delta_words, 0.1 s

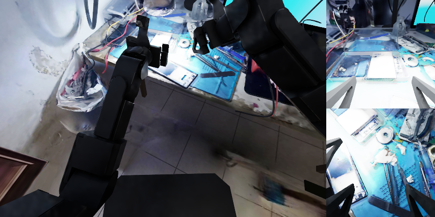R 131 285 392, -25 85 47, 88 0 47, 79. L -31 315 443, 33 21 92, 94 0 -33, 87. Base. Camera 374, 0 86 51, 100 0 0

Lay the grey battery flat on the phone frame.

R right 0 close 1 L away 1 close 1 B500500500
